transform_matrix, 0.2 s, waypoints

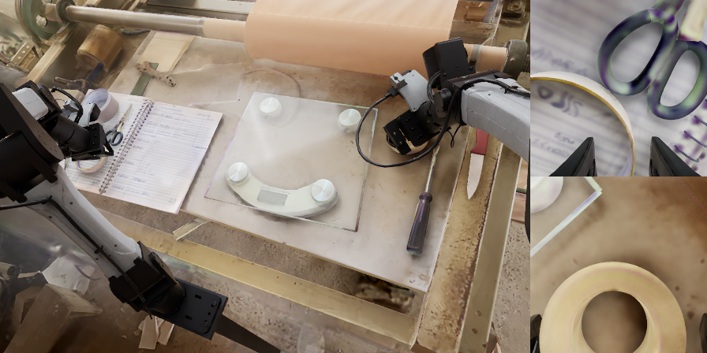R 478 -30 33, 33 40 -86, 79 -62 1, 98. L 252 659 44, 22 12 -97, 47 -88 0, 34. Camera -34 -70 695, 41 38 -83, 36 -90 -23
right matrix: 0.524 0.786 0.328 0.478 0.679 -0.618 0.396 -0.030 0.514 0.015 -0.858 0.033; gripper: 0.098
left matrix: 0.856 0.466 0.225 0.252 0.450 -0.885 0.123 0.659 0.256 -0.004 -0.967 0.044; gripper: 0.034

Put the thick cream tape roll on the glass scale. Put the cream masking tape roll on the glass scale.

right matrix: 0.526 0.789 0.318 0.474 0.685 -0.614 0.391 -0.030 0.504 0.012 -0.864 0.025; gripper: 0.094
left matrix: 0.861 0.455 0.227 0.254 0.439 -0.891 0.117 0.657 0.256 -0.001 -0.967 0.043; gripper: 0.029
